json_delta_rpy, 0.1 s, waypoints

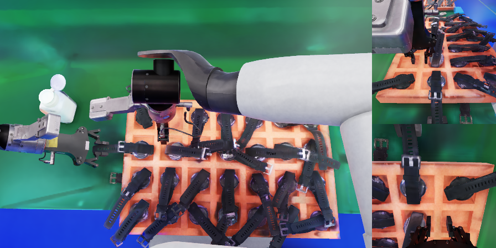R 366 119 75, 0 8 -100, 100 1 0, 28. L 320 272 59, 3 -80 -60, -100 -4 0, 19. Camera 132 11 866, 30 7 -95, 2 -100 -6

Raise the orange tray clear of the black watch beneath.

{"right": {"position": {"x": -0.7, "y": -2.4, "z": -5.3}, "rotation": {"roll": 0.5, "pitch": 0.4, "yaw": 0.4}, "grip": 0.40}, "left": {"position": {"x": 1.8, "y": 1.5, "z": 2.9}, "rotation": {"roll": 0.8, "pitch": -0.2, "yaw": 0.4}, "grip": 0.57}}
